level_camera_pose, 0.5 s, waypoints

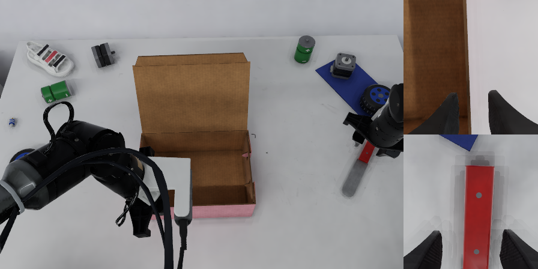R 336 674 350, 9 98 17, 85 1 -53, 39. L -84 603 204, 28 96 -1, 3 -1 -100, 20. Camera 706, -2 87 49, 100 2 0
R584669338509598517585501447039 L479651301528596499503499400020

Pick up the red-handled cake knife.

R584672337509598515584500446039 L479651301528596499503498400020
